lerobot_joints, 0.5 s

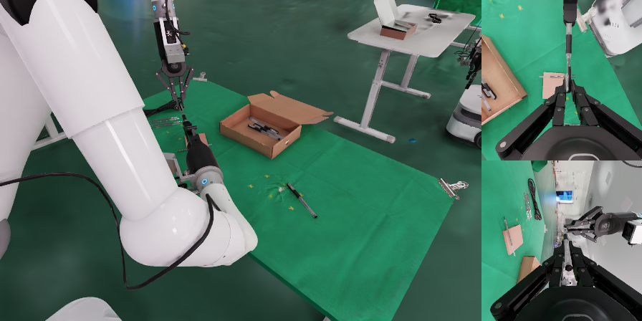R joints 34 -57 -34 48 -19 -74 -145, 323 -5 174, 48 88 -1, 0 1 100, 8. L joints -128 68 97 -52 65 87 -2, 383 97 181, -17 -30 -94, -87 49 0, 10. Camera -136 -627 663, 58 52 -63, 67 -74 0
{"right_j1.pos": 33.6, "right_j2.pos": -56.8, "right_j3.pos": -34.0, "right_j4.pos": 48.5, "right_j5.pos": -19.1, "right_j6.pos": -73.7, "right_j7.pos": -145.2, "right_grip.pos": 8, "left_j1.pos": -128.1, "left_j2.pos": 68.1, "left_j3.pos": 97.3, "left_j4.pos": -51.8, "left_j5.pos": 64.9, "left_j6.pos": 87.4, "left_j7.pos": -1.7, "left_grip.pos": 10}

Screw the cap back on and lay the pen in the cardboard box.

{"right_j1.pos": 35.3, "right_j2.pos": -59.3, "right_j3.pos": -34.9, "right_j4.pos": 50.0, "right_j5.pos": -20.1, "right_j6.pos": -69.8, "right_j7.pos": -144.7, "right_grip.pos": 0, "left_j1.pos": -128.1, "left_j2.pos": 68.1, "left_j3.pos": 97.3, "left_j4.pos": -51.8, "left_j5.pos": 64.9, "left_j6.pos": 87.4, "left_j7.pos": -1.7, "left_grip.pos": 0}
